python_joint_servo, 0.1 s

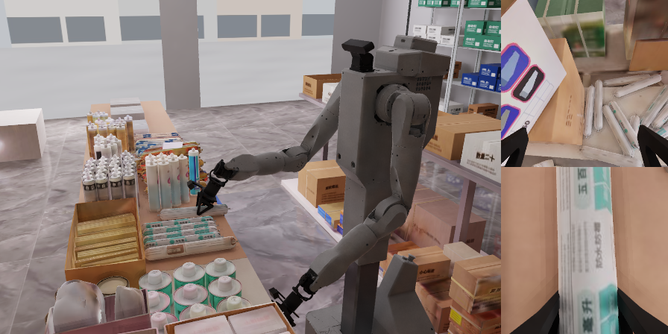R joints -34 -8 27 69 -64 -52 -54, 777 -116 27, 53 -8 -84, -15 -99 -1, 42. L joints 3 5 0 -54 -3 7 -3, 592 302 -298, 77 12 -63, 1 -99 -17, 89. Torso joints -107. Base. Camera 1143 1634 874, -31 -89 -34, -95 33 0
right.servo_j([-0.593, -0.145, 0.470, 1.200, -1.123, -0.902, -0.935])
right.gripper.move(0.042)
left.servo_j([0.056, 0.093, -0.005, -0.949, -0.049, 0.124, -0.051])
left.gripper.move(0.089)
torso.move(-0.107)
base.move(0.000, 0.000, 0.000)

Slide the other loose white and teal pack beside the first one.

right.servo_j([-0.653, -0.136, 0.506, 1.106, -1.101, -0.886, -0.870])
right.gripper.move(0.037)
